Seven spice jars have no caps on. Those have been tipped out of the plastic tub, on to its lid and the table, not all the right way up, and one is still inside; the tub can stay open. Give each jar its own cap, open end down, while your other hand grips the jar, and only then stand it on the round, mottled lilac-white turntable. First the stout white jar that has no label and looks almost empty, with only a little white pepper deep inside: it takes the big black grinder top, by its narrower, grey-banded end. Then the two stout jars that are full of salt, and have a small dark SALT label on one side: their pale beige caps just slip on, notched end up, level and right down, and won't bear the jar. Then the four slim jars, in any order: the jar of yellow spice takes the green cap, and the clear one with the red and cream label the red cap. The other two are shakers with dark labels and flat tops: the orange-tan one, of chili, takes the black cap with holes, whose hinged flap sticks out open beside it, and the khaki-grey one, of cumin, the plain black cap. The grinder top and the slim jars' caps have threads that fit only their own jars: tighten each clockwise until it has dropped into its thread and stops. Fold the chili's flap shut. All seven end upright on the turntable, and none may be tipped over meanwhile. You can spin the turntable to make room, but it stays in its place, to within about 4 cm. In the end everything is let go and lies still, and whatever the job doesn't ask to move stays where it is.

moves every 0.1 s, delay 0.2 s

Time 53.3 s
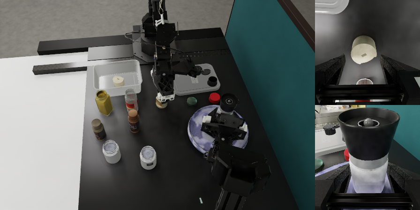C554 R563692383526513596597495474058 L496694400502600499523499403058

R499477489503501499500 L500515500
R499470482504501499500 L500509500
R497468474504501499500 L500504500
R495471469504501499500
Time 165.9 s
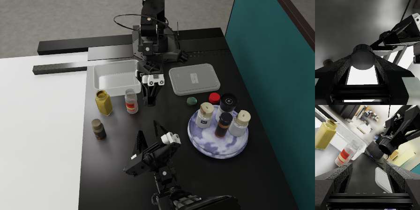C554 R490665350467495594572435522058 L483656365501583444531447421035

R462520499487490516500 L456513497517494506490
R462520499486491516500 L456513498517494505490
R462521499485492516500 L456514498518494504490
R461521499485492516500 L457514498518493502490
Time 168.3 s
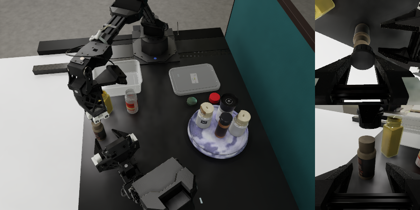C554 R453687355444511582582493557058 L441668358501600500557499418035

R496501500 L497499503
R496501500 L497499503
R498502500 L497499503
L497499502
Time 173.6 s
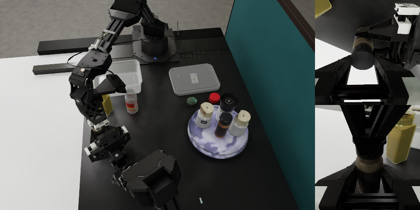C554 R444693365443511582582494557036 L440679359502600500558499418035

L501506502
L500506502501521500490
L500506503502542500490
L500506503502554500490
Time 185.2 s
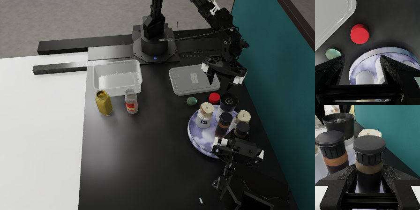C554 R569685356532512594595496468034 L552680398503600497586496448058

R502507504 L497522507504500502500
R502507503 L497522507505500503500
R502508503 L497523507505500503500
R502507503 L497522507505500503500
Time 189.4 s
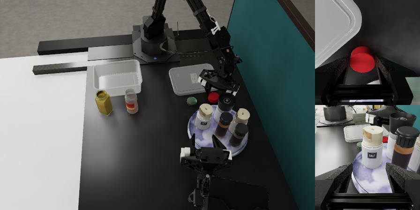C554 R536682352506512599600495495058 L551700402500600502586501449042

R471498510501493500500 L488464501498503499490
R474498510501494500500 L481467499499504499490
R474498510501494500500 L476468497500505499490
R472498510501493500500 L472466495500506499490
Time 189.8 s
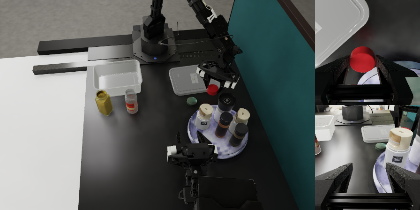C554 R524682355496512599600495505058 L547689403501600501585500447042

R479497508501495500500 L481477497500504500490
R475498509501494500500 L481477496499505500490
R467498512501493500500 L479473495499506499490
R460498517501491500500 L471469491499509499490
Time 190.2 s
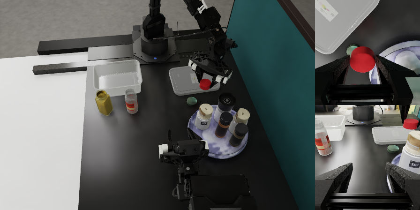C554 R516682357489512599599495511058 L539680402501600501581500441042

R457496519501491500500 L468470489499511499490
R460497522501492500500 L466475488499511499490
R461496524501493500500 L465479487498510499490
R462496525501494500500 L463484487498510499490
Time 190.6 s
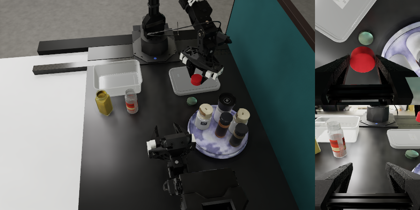C554 R504682362480512597598495520058 L528672401500600502574501433042

R462496525501494500500 L462487487498510499490
R462496525501494501500 L460490487499510499490
R462496525501494501500 L460493488499510500490
R469497523501496500500 L460494489499510500490
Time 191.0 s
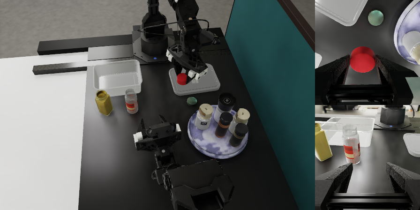C554 R492683370473512596596495528058 L514668398501600501564500423042

R475498521502497501500 L460494489498510500490
R483498515 L459495490498510500490
R488497511 L459496490498510500490
R490496509 L459496490498509500490
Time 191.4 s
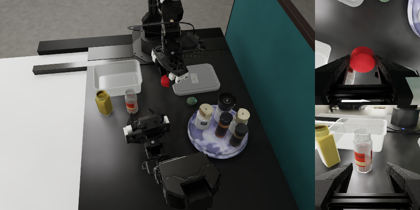C554 R483684376469513594595495532058 L501668397501600502555501417042

R489495508 L459496489498509500490
R490496508 L460496488499509500490
R491495507 L464498489499508500490
R492495506 L472499491499505500490
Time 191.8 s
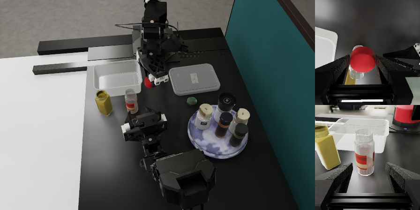C554 R481685380469512594595495532058 L485667395501600501543500410042

R492495507 L481499493499503500490
R492496508 L486498494
R492496508501498500500 L489498494
R491496508 L491498494
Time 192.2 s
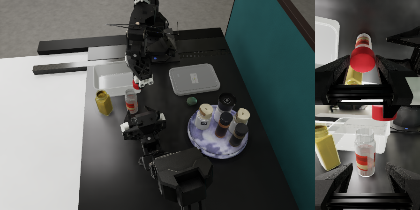C554 R480686381469512594595495532058 L476667394501600500536500407042

R492496508 L491498494499501500490
R494496508 L491498495
R495494506 L491498495
R496493504 L491499495
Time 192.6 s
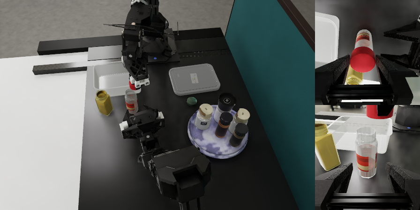C554 R479688383468513594594495533058 L473667394501600500535500406042

R496492504 L491498494500501500490
R496493503 L490498494
R496492503 L493498495
R496492503 L493498496
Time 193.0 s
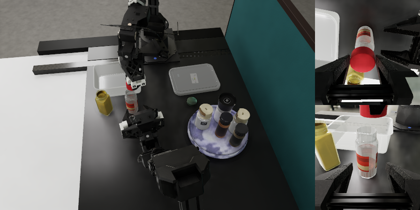C554 R478688383468513594594495533058 L470667393501600500534500406042

R496493502 L492498495
R497495501 L493498495
R498496501 L495498496
R499496500 L498498496
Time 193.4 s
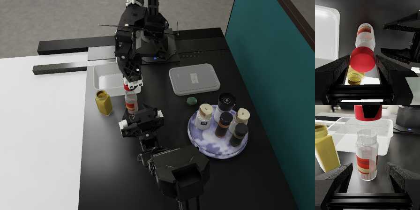C554 R478687384468512594594495533058 L468667393501600501534500406042

R499497500 L499498496
R499498500 L499498496
R500498500 L499498496
R500498500 L499498498
R500498500
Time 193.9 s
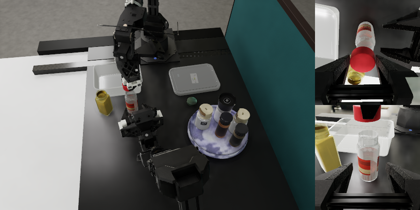C554 R477687384467512594594495534058 L467667392501600500533500406042

R500498500
hold
hold
hold
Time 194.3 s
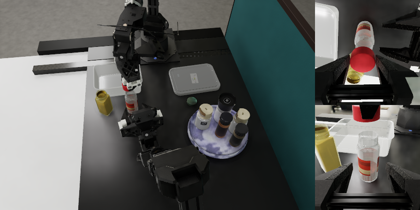C554 R477687384467512594594495533058 L467667392501600500534500406042

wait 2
R499503503
R497505507
R494511514
R492518520
R494518517
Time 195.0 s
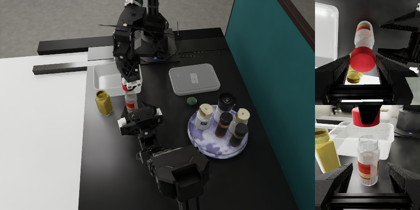C554 R477685386467510594594495533058 L467667392501600500534500406042

R497514511
R498510508
R498510507
R498509507
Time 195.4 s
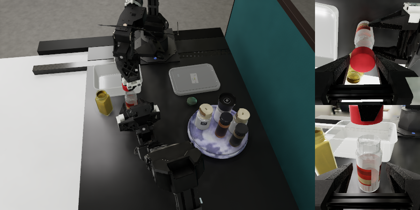C554 R475688391467510594594495534058 L467667392501600500534500406042

R498510507
R498510507
R498511507
R498510507
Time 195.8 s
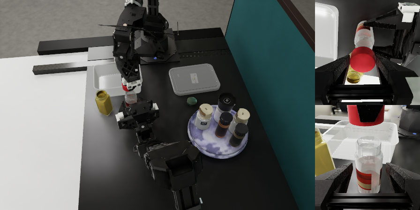C554 R474689394467510594594495534058 L467667392501600500534500406042

R498509507
R498509507 L499503501
R498509507 L500505502
R499508505 L500507504
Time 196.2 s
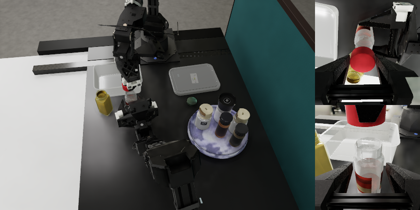C554 R473690396467510594594495534058 L467667392501600500534500406042

R500508502 L500509505
R500507501 L500509506
R500507501 L500509506
R501508500499501500460 L501509506
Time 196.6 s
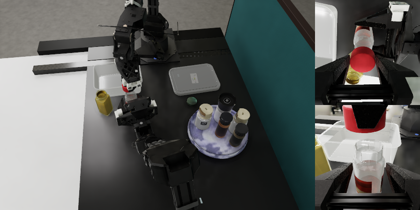C554 R472690398467510594594495534058 L467668392501600499534499406042

R501507500499501500460 L501510506
R500505500500500500460 L501508505
R500505499500500499461 L500505504
R500504499499500499461 L500504504
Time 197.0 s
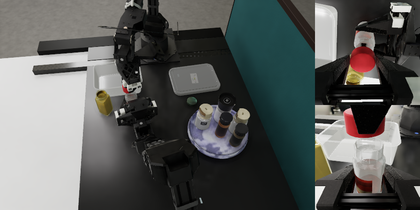C554 R472691398468511594594496533039 L467670392501600499534499406042

R500504499499500499461 L500504505
R500504499 L500504505
R500504499 L500504505
R500505499 L501503503
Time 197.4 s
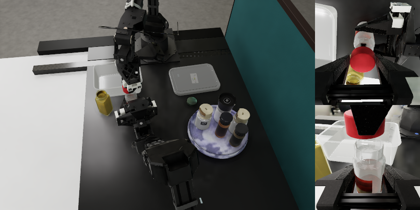C554 R472691398468510594594496533039 L467670392501600499534499406042

R501503500 L501501502
R501503499
R501503499
R501503499
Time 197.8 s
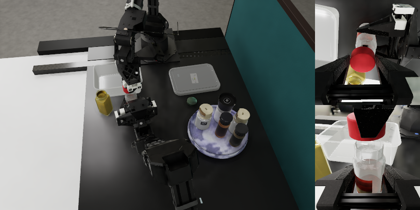C554 R472691398468510594594495533039 L467671393501600500534500406042

R501503499
R501503500
R501502500
R501502500
R501502500
R501503499
R501503499
R501502500
R501503500
R501503499 L500501498
R501503499 L501501497
R501503499 L502502496
R501503499 L503503494
R501503499 L503505494
R501503499 L503505495
R501503499 L503504495
R501503499 L503503497
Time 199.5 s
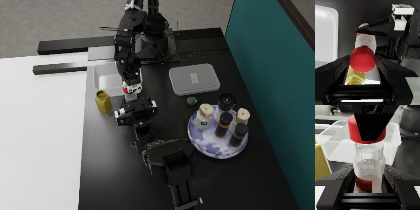C554 R472691398468510594594495533039 L467672393501600500534500406042

R501502500 L502503498
R501502500 L502503497
R501502500 L502503498
R501503499 L502501498
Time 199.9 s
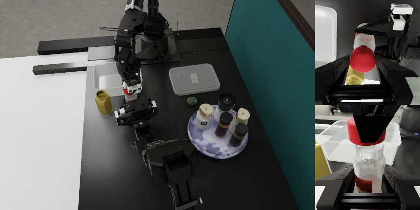C554 R472691398468510594594495533039 L467672392501600500534500406042

R501503499 L501500498
R501502500 L501499498
R501503500
R501502500
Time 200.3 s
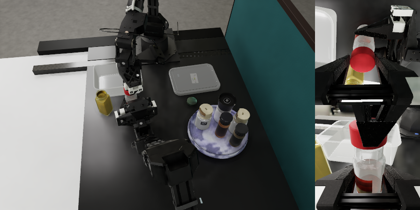C554 R472691398468510594594495533039 L468673392501600501534500406042

R501503499
R501503499
R501503500
R501502500500500500505 L499502500
R501503499 L500503500
R501503499 L500508501
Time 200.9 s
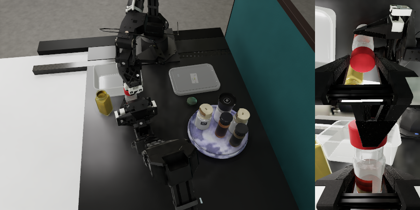C554 R472691398468510594594495533039 L468673392501600500534500406042

R501503500 L500512502
R501502500 L501517504
R501503499 L500522505
R501503499 L500523505
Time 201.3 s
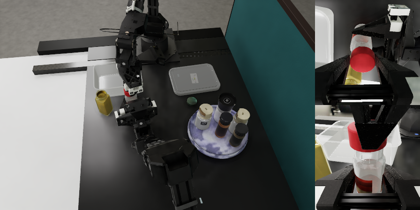C554 R472691398468510594594495533039 L468673391501600498534498406042

R501502500 L502524505
L502518503501518499490
L502517502501536499490
L502517502502546498490
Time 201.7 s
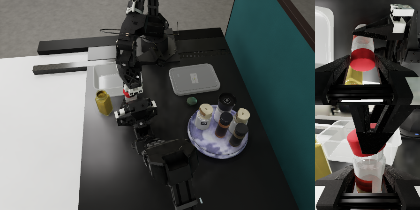C554 R472691398468510594594495533040 L467675392500600498530498405042

L502517502502547498490
L502517503503547498490
L502517503503547498490
L502517503503547498490
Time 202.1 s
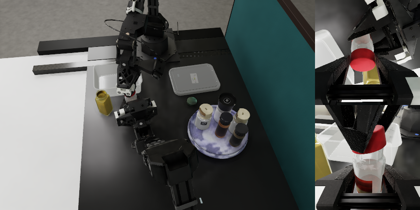C554 R472691398467510594594494533039 L469675395499600495474495404042

L501517503504547498490
L501517503504546498490
L501518504504547497490
L501517504504547497490
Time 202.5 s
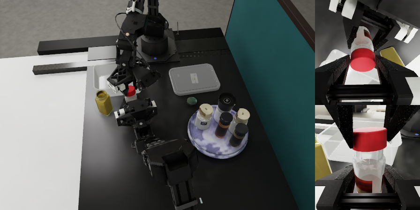C554 R472691398467510594594494533039 L471675396498600494422494437042

L501518504504547497490
L500518504504547498490
L500518505504548498490
L500518505504547498490
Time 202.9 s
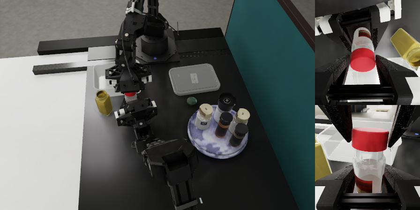C554 R472691398468510594594495533039 L475676396496600494400496494042

R501502499 L500518505504547498490
R501502499 L500518505504547498490
L501516505503547498490
L501510506502547498490
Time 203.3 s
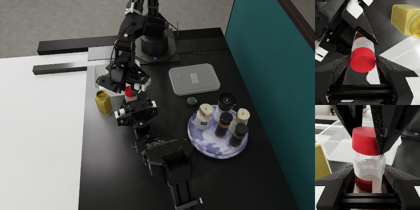C554 R472691398468510594594495533039 L477677394496600496416498554042

R500502499 L501509506502547498490
R500502500 L501506505501547499490
R500503499 L502505506501547499490
R500503499 L502505505501547499490
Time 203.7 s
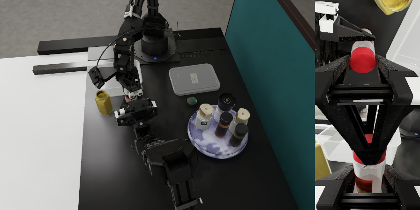C554 R472691398468510594594495533039 L478679391496600500463499593042

R500503499 L502506505501547499490
R500503499 L503506505501546499490
R500503499 L503505505501547499490
R500503499 L502504503501529499490
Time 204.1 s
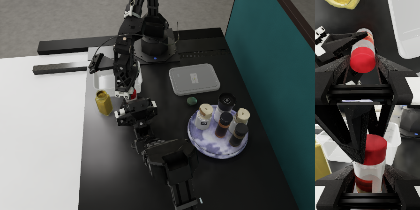C554 R472691398468509594594495533039 L477679388497600501525500597042

R500503499 L502502502501511499490
R500503499 L502500502
L502498501
L501498500501500500518
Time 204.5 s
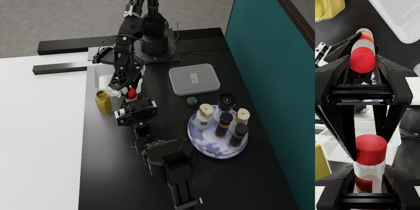C554 R472691398468509594594495533039 L476679387498600502555500584042

L501497500500500500518
L501493500500500500515
R500503499 L500489500
R500502499499500500490 L500484500
